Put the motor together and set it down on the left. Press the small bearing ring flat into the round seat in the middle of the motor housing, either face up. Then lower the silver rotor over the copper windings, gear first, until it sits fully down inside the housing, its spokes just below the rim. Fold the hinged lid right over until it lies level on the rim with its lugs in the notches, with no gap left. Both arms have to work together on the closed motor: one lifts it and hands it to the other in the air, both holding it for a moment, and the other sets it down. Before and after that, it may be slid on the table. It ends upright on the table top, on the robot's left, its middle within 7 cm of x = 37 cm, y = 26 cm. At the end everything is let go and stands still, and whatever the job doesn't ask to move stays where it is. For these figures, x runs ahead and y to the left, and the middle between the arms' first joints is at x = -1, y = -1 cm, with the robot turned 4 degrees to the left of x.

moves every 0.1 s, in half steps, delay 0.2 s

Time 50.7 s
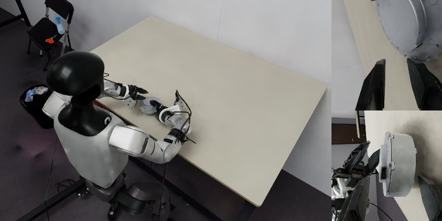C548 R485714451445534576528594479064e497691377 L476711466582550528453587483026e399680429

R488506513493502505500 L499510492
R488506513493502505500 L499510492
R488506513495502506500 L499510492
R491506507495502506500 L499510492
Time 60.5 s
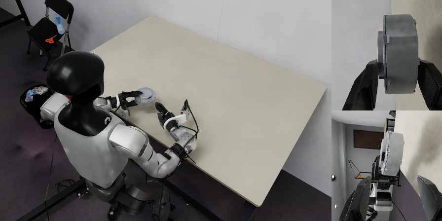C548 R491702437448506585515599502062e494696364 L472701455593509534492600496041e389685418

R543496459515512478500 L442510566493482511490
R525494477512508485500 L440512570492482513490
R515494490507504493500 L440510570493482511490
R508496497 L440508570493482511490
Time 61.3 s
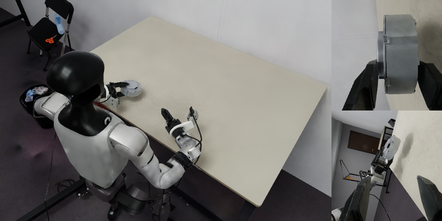C548 R498700430454504589529595510062e497694354 L453706476583525549479597485041e385679421

R504500498 L440510564495484507490
L445508556495486506490
L457502541498490504490
L464506530500492502490
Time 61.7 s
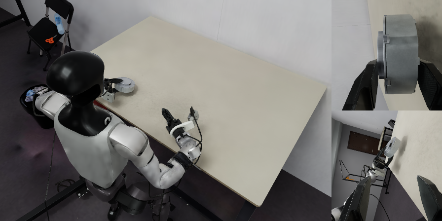C548 R499700430454504589529595510062e497694354 L445709484579531553475595481041e386677423

L469508527
L469510527
L473508521
L476508517
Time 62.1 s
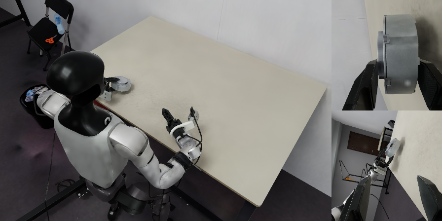C548 R499700430455504589529595510062e497694354 L440712488577533555475595480041e387676425

L480502518
L484504516
L486506515
L486510513
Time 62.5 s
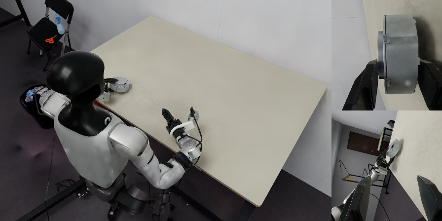C548 R499700429455505589529595510062e497694354 L438714489577533555474594479041e389677426

L485508510
L485506508
L485506508498496504514
L485506508498496504514
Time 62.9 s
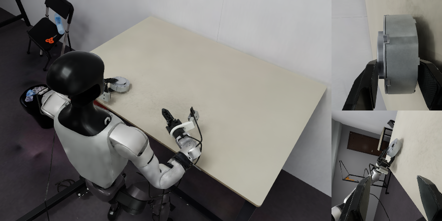C548 R499700429455505589529595510062e497694354 L439714489578530555476595481041e391677427

L485506508498496504512
L485508506497496506500
L487506505498496504500
L489506505
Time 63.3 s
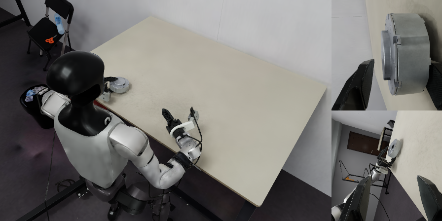C548 R499700429455505589529595510062e497694354 L438714490577530556476595481054e391677427

L492504503
L492504501
L496504500
L498504500
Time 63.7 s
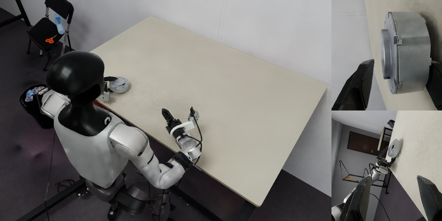C548 R499700429455505589529595510062e497694354 L438714490577531556476595480054e391677427

L498504500
L498504500
L500504498
hold
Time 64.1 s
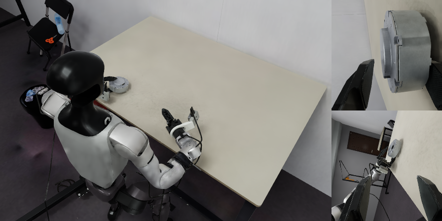C548 R499700429455505589529595510062e497694354 L437714490576531557476595480054e391677427

L500504498
hold
L500504498
L500504498
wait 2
L504504500490502513500
L508506503481502524500
L506504503474500531500
L502504500474498533500
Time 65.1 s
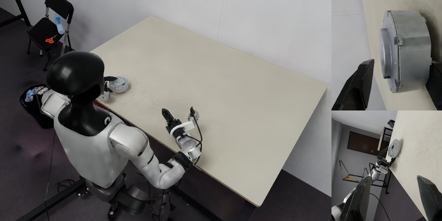C548 R499700429455504589529595510062e497694354 L437714491575536555472593478054e390676427

L485504486476498529500
L471504476479500528500
L460500467486500515500
L456498465493500507500
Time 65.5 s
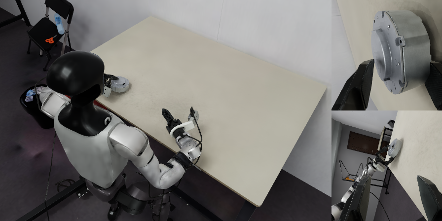C548 R499700429455504589529595510062e497694354 L436715489565559548454581464054e388672428

L456494465
L461492467
L474490477
L474468477
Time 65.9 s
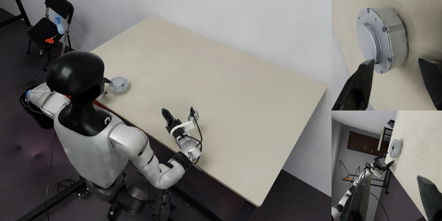C548 R499700429455504589529595510062e497694354 L428715484563563547451578462054e382669424

L471448474
L482448484
L508454503505502489500
L513472510505500491500
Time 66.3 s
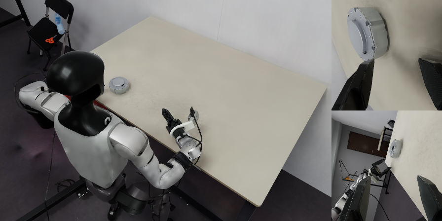C548 R499700429455504589529595510062e497694354 L420713478560566545448575459054e376664420

L507480507505500494500
L505482507505500494500
L503482506505500494500
L501486506
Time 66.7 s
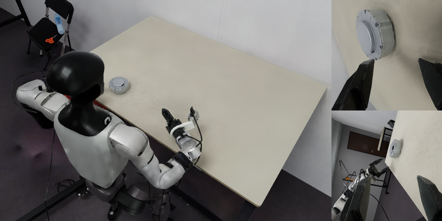C548 R499700429455504589529595510062e497694354 L422711478562564545450576460054e375663419

L502492504
hold
hold
hold
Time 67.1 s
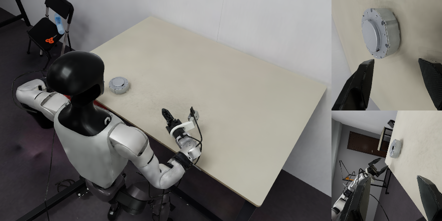C548 R499700429455504589529595510062e497694354 L422709479563563546451578461054e375662419

hold
hold
hold
hold
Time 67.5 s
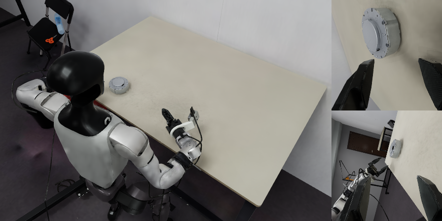C548 R499700429455504589529595510062e497694354 L422709479563562546451578461054e375662419

hold
hold
hold
hold
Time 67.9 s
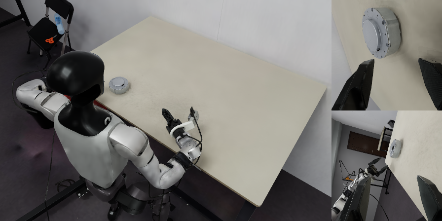C548 R499700429455504589529595510062e497694354 L422709479563562546451578461054e375662420

hold
hold
hold
hold
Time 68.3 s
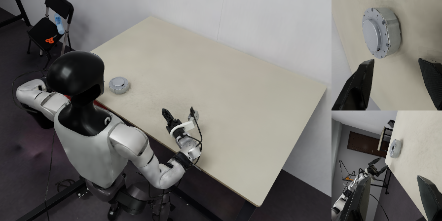C548 R499700429455504589529595510062e497694354 L422709479563562546451578461054e375662420

done
